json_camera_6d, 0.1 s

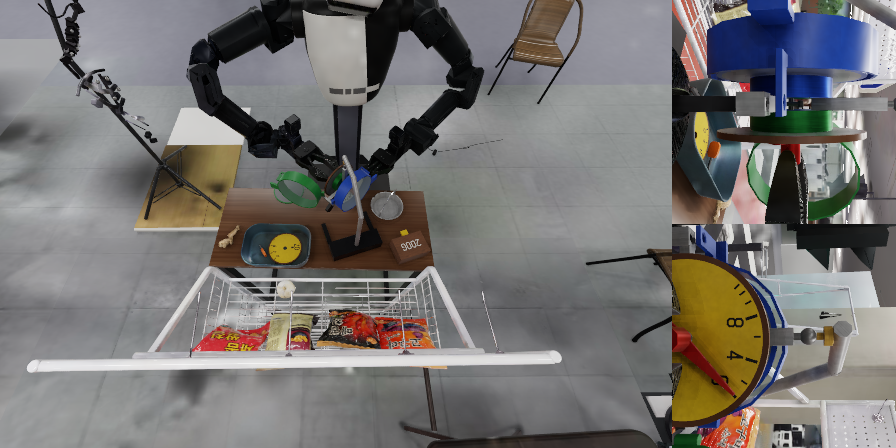R -8 -162 887, 71 62 -33, -70 63 -33, 33. L 81 -146 956, -71 65 -27, -70 -63 33, 11. Camera 953, 0 -46 -89
{"right": {"position": [-0.008, -0.162, 0.887], "rotation": [-0.009, -0.465, -0.885, -0.703, 0.632, -0.326], "gripper": 0.033}, "left": {"position": [0.081, -0.146, 0.956], "rotation": [-0.042, -0.426, -0.904, -0.704, -0.629, 0.329], "gripper": 0.011}}

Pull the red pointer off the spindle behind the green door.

{"right": {"position": [-0.005, -0.161, 0.886], "rotation": [-0.008, -0.465, -0.885, -0.704, 0.632, -0.326], "gripper": 0.000}, "left": {"position": [0.081, -0.146, 0.956], "rotation": [-0.042, -0.426, -0.904, -0.704, -0.629, 0.330], "gripper": 0.000}}
